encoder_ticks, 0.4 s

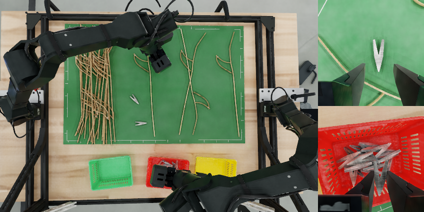R joints 30 118 90 -44 0 -46, -229 -59 90, -15 28 -95, 26 94 24, 13. L joints 27 136 111 -49 0 -4, 228 -5 47, 12 -24 -96, -87 -50 1, 31. Camera 0 0 703, 2 -3 -100, -1 -100 3
2386,3388,3075,1548,2046,1522,13,2352,3601,3306,1490,2048,2004,31

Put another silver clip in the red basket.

2394,3402,3092,1550,2046,1537,0,2352,3601,3307,1490,2048,2004,32
